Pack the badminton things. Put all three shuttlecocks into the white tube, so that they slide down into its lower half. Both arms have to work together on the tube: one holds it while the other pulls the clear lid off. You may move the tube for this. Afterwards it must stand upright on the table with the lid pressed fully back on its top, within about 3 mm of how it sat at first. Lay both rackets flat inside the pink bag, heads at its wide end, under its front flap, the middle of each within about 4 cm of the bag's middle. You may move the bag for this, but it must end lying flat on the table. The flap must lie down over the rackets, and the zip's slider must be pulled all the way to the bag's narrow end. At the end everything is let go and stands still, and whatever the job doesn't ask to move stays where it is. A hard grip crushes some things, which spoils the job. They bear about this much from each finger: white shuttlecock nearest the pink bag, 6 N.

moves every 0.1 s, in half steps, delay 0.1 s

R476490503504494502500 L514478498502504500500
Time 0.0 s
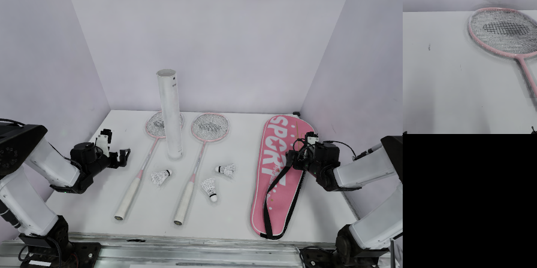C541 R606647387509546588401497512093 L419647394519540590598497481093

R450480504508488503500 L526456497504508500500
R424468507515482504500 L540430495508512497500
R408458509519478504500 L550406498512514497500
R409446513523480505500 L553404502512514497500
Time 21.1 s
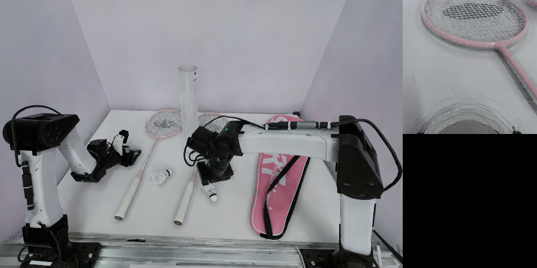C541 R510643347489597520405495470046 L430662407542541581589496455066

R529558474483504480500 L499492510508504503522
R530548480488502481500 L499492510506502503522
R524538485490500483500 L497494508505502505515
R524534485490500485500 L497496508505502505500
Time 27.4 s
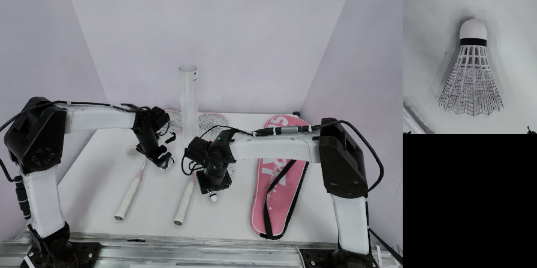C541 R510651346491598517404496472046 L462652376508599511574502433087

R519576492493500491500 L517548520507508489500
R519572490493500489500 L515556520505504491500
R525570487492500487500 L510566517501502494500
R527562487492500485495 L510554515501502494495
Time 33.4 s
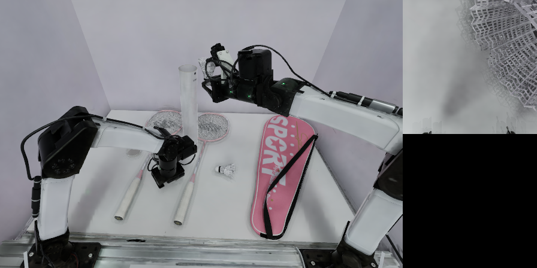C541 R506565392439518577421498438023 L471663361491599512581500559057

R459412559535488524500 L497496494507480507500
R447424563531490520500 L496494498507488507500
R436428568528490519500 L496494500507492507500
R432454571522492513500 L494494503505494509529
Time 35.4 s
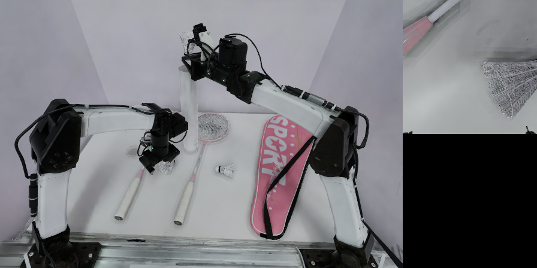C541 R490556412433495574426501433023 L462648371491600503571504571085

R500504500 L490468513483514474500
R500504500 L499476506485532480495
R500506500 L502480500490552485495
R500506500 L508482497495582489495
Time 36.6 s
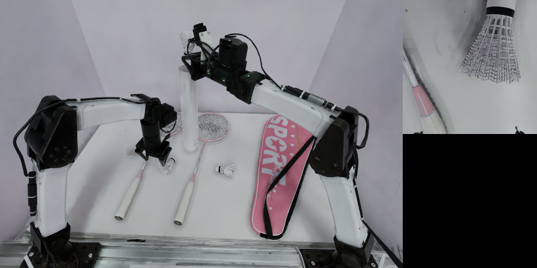C541 R490556412433495574426501433023 L460645370492600496586505449068

L508488501497662490495
L510488501497662490495
L510488501497662490495
L510488501497664490495
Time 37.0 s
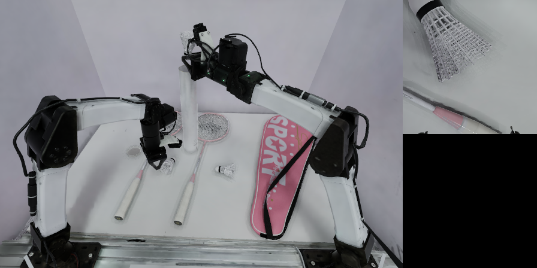C541 R490556412433495574426501433023 L460645369490599497530501405061

L510488501497664490495
L512488501497658490495
L512488503499650490495
L512488503499630490495
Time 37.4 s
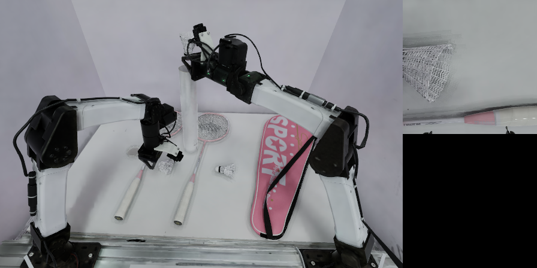C541 R490557412433495574426501433023 L458645368490599500460496408054

L512488503499612490495
L512496503496574486495
L512504503494544483495
L512510503492522481500
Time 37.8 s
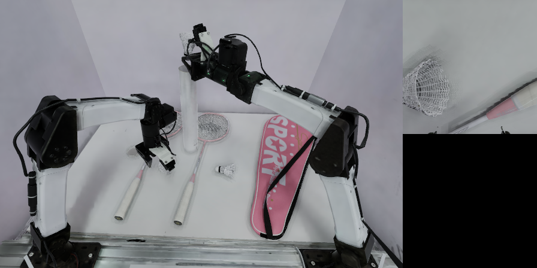C541 R490557412433496574426501433023 L458645368491600502427495432048

L512510501492512483500
L512514499490506481500
L513520494488504481500
L511526493486500482500
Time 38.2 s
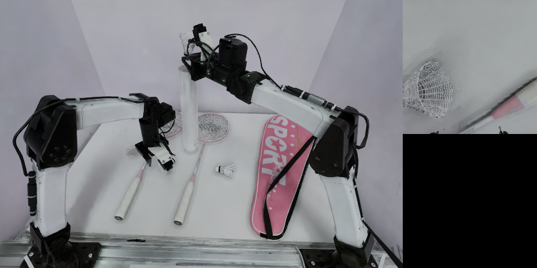C541 R490557412433496574426501433023 L458645369495600501425497434047

L509530493486500484500
L509526489486500486500
L509522489488502487500
L508516487490504487500
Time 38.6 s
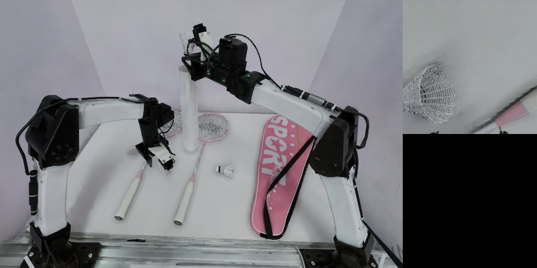C541 R490557412433496574426501433023 L459647370497600498426497433047

L507514489491504489500
L507514487491504489500
L505512489491502489500
L505512489493502491500
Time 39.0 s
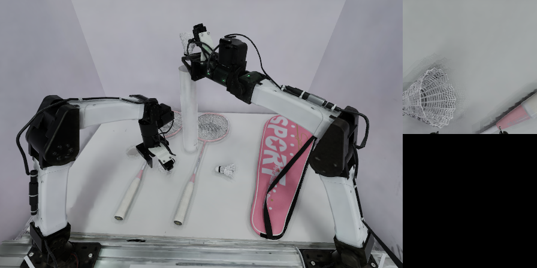C541 R490557412433496574426501433023 L459648369499600496425497434047

L505506493495502493500
L506502497497502494500
L506498499
hold
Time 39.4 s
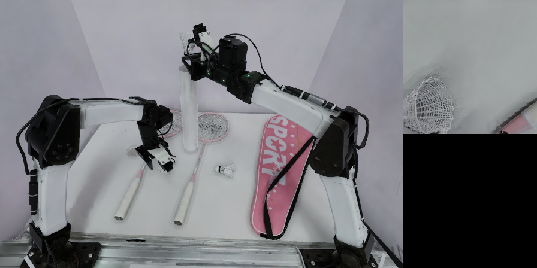C541 R490557412433496574426501433023 L459649368502600494425498434047

hold
hold
hold
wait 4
R500500500500500500540 L498498502502500502509
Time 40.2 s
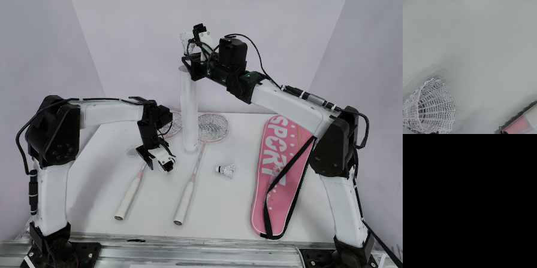C541 R490557412433496574426501433023 L460649368503600494424498435047

R500500500500500500540 L498498502502500502509
R500500500500500500540 L498498502502500502506
R500500500500500500516
R500500500500500500510
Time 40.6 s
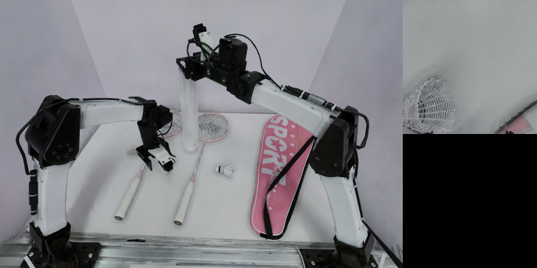C541 R490557412433496574426501433077 L460649368503600494424498435055

hold
hold
hold
R520496480 L500498500498468502500
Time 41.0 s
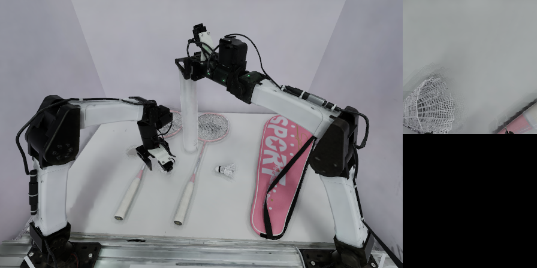C541 R490557412433496574426501433077 L459649368502600494424498435055

R537492457 L502498500497436504500
R559488439498500502500 L502498500495412505500
R578446424505502509500 L502498500493398507500
R585416419510502517500 L502498498493392507500
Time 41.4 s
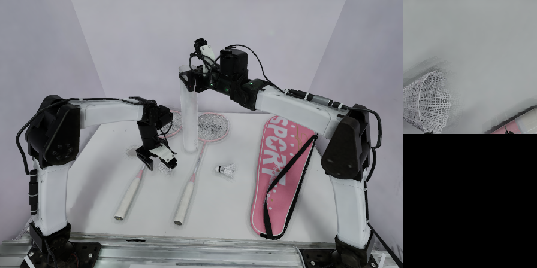C541 R495567407433507574426500433077 L460649368501600493448495415055

R568414442512502519500 L502498498493416505500
R563452458502506520500 L502498498493416505500
R561496474492508519500 L502498498493412505500
R568540478480510517500 L502498498493402507500
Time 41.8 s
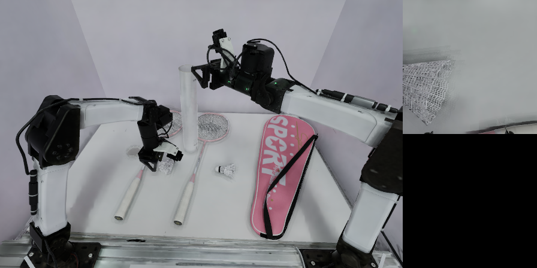C541 R505560398434501575425496434077 L461649368501600492486492401055

R556526483484508514500 L502498498495418505500
R560508481486510520500 L502498498493416505500
R564500478487510522500 L502498498493410505500
R575516473483512522500 L502498498493402507500
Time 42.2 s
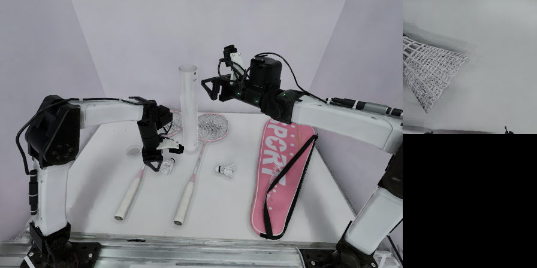C541 R513571395437510577423485439077 L461649369501599490526490404055

R562506480486510520500 L502498498493418505500
R560510481486510520500 L502498498493416505500
R558518479484510520500 L502498498493410505500
R566536476478510521500 L502498498493400507500
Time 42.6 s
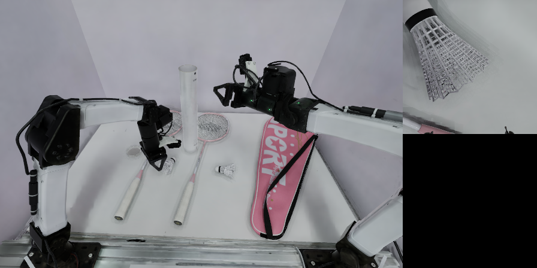C541 R523577392441514579420473446077 L462649369502599488561490422055

R554522481484508518500 L502498498493418505500
R554518481484508518500 L502498498495424505500
R554524477482506518500 L502498498495430505500
R561540473478506519500 L502498498495428505500
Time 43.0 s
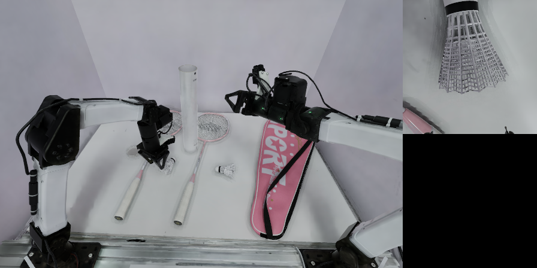C541 R533583390445519581419462454077 L462649370503599487586491450055

R550530478482504516500 L502498498494442503500
R547532476480504517495 L509496523506454501500
R547540474478504515495 L518496548516466498500
R559556471472504515495 L527494573526472497500
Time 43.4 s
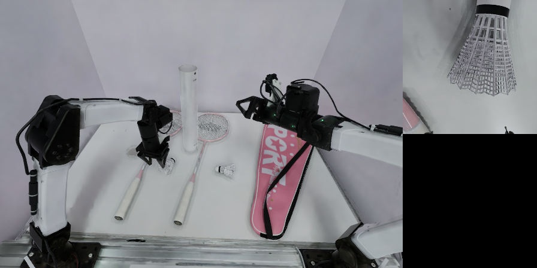C541 R542589387447523582421452462073 L462649371504599488596493471055

R547546474477504511495 L529494573526480497500
R547546474475502513495 L530494567530482496500
R547550472475502513495 L529496555532482496500
R556564467471504514495 L531492555536480496500
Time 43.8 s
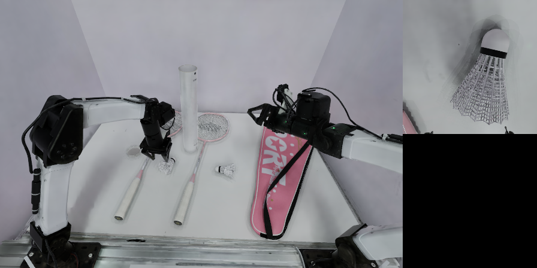C541 R551596384449529581422444472067 L465649379505600499598495479055

R547552474475502511495 L528492545532484496500
R543550471475502513495 L529492539532486496500
R545552470473500513495 L527490539534484496500
R554564467469502514495 L529486543540484495500
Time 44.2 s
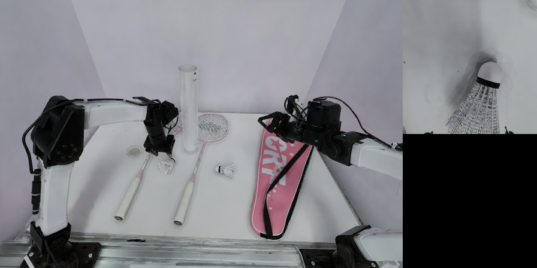C541 R561604381452536580425436483060 L468650385504599512599497485055

R543552471475500511495 L527482537536486496500
R539552469475500513495 L530478535539486493500
R540556467473500513495 L534474534541486491500
R552566464470502516495 L536474534545486491500
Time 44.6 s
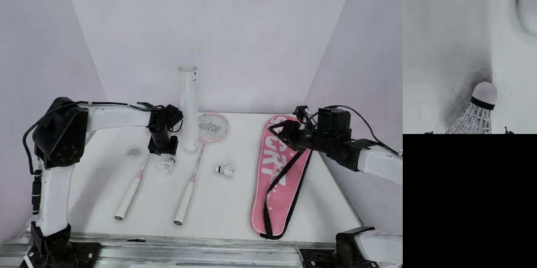C541 R570612378453542577428431494053 L470652388502597524599500489055

R543554471473500513495 L534468532541488489500
R538556467473498513495 L534472530535492490500
R538556465473498513495 L530478529527494489500
R548566462470498516500 L529486525523498489500
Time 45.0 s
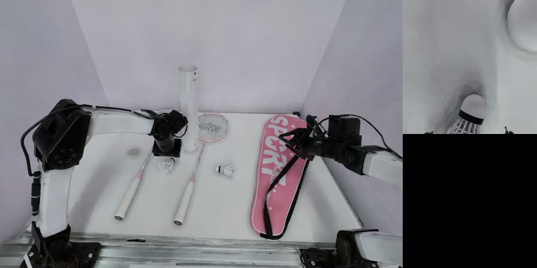C541 R580620375454549574433426507047 L474653390503594535600500492055

R538558465473498513500 L524490519517498490500
R534558464473496513500 L518502516513498494500
R534564462471494514500 L514512516511498495500
R543574459467496514500 L512524515510498497500
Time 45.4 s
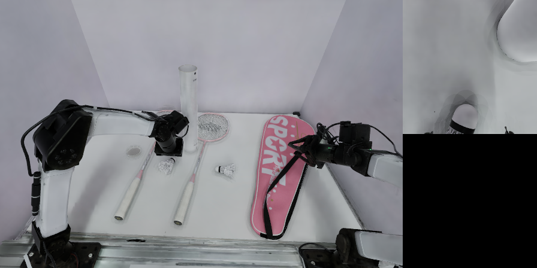C541 R588626373455553572438424518046 L475653391505592538600498492055

R536566463471496514500 L510528513508498499500
R529564460473494513500 L505534511
R529562458474492515500 L503536510504498502500
R539568457470494518500 L499540508
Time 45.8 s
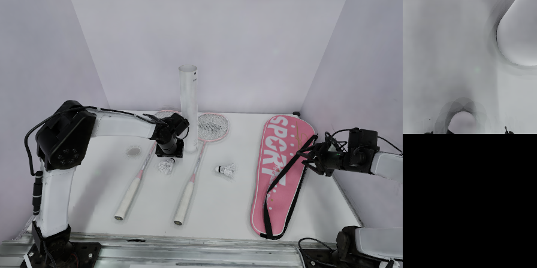C541 R598636369455561566443424532046 L476656392505592539600498492055

R532556462474494517500 L501532510502498502500
R528548464478494517500 L501532512
R531536472482494516500 L504528514
R522518483490492513500 L501530512504498502500
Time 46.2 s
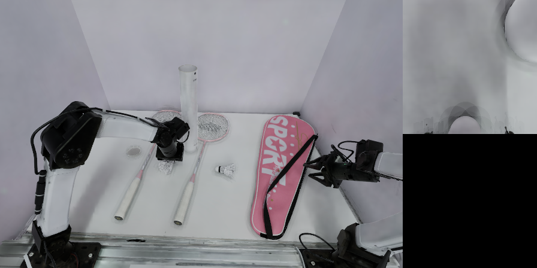C541 R606647363453568557450427546046 L475661391504593538600499492055

R509504493495492511500 L499532508502498502500
R490488497503488506500 L499528506502498502495
R486482502505490505500 L499522506502498502495
R488482503505492505500 L499516506504498502495
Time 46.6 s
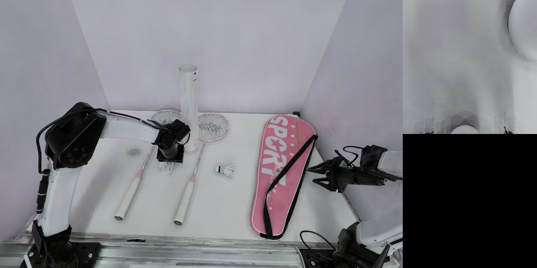C541 R609650361453569554451428549046 L475663391503593537600500492051

R489482505505492505500 L499514506504498502495
R491484505505494505500 L499512506504498500495
R492490503502494504500 L499512506504498500495
R494496499 L499512506504498500495
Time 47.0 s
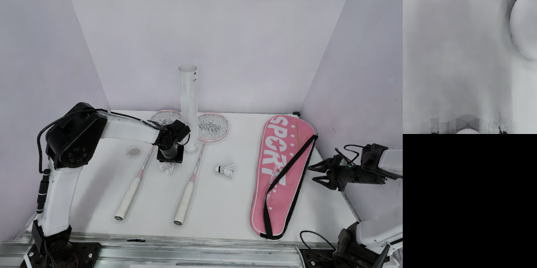C541 R608648362450567555451426547046 L475663392503593538600500492045

R496500498 L500508504502498502495
R498502498 L500504502502500500495
R498504500 L500500502500500500495
L500498500500500500495
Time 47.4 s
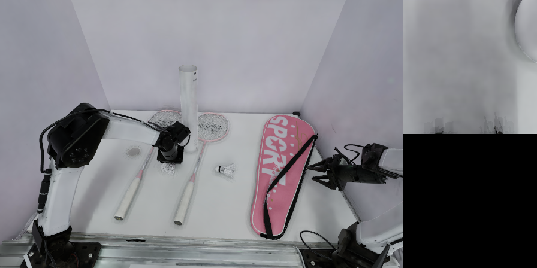C541 R608648362449567554451425546046 L475665392502592539600501492038

L500498498500500500495
L500498498500500500495
L500498498498500500495
L500498498500500500495
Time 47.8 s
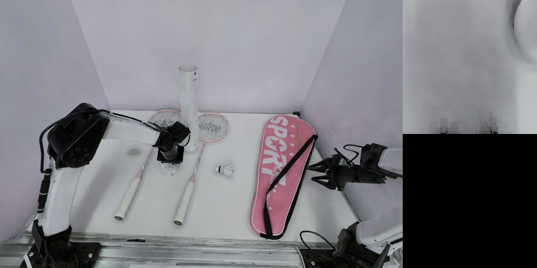C541 R607648362448567554451426546046 L475665392503592539600501492031

L500498498498500500495
L500498498498500500495
L500498498498500500495
L500498498500500500495
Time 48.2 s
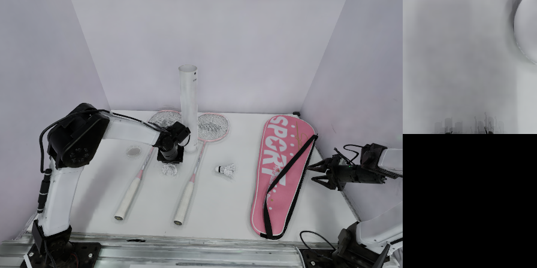C541 R607648362448567554451426546046 L475665392503592539600501492024

hold
hold
hold
hold
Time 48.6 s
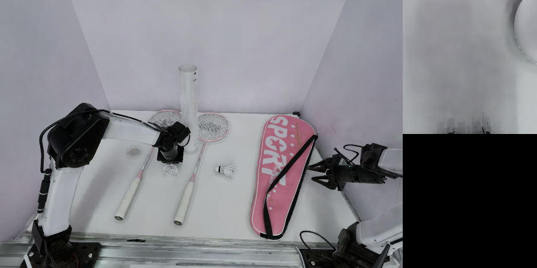C541 R607648362448567554452425546046 L475665392502592539600501492022

L493494489498490500500
L487490479498480500500
L476482465498464500500
L464474450496454500500
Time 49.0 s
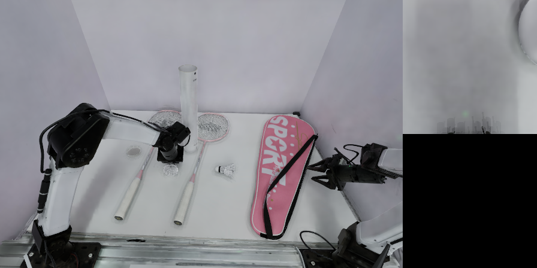C541 R607648362449567554452425546045 L475665392501592539600499498022

L458472439494446501500
L456468439496442500500
L459472446500440500500
L462478452502438500500
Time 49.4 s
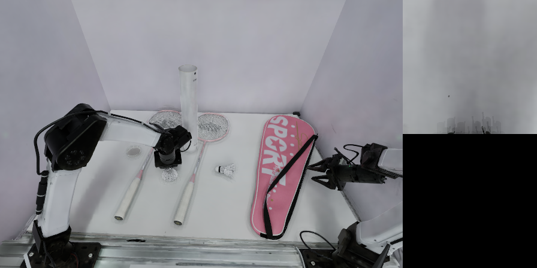C541 R607648362449567554452425546045 L469664384490594534597502525022

L465486458504438500500
L465490460504438500500
L465494462504438500500
L467498462504438502500
